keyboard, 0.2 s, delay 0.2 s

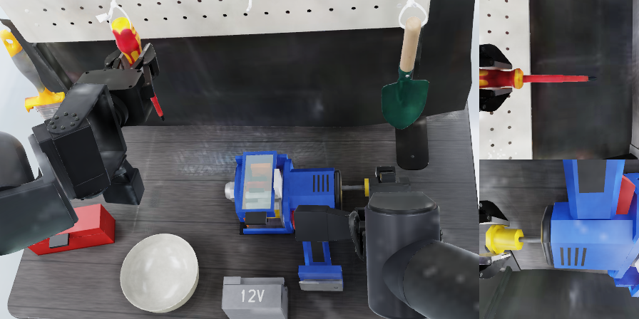R 72 812 422, 5 71 71, 5 -71 70, 36. L -250 557 521, 11 34 94, -99 0 11, 24. Camera 856, -16 84 52, 98 19 0

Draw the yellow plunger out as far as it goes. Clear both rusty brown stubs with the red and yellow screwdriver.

R> d6 x36 L> x24
